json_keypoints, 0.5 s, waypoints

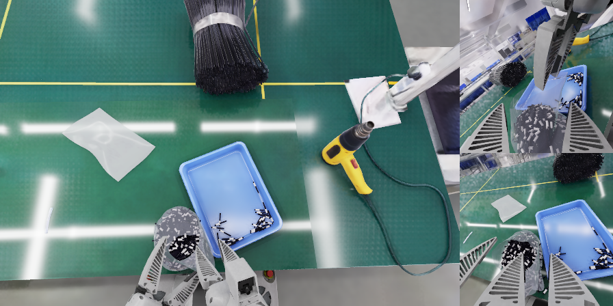R 405 -16 163, 58 33 -74, 22 -94 -25, 47. L 394 50 141, 83 -45 -33, -56 -65 -51, 119. Camera 423 -32 834, 32 -6 -95, -4 -100 5
{"right": {"points": [335.2, -56.0, 252.2, 397.7, 15.7, 171.7, 412.7, -47.8, 155.0]}, "left": {"points": [294.4, 104.3, 181.3, 355.1, 5.2, 105.8, 432.7, 95.7, 176.8]}}

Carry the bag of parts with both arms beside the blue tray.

{"right": {"points": [338.9, -53.8, 239.1, 401.1, 18.1, 158.3, 416.0, -45.9, 141.4]}, "left": {"points": [302.1, 101.1, 177.6, 362.7, 2.2, 101.6, 440.4, 92.9, 172.2]}}
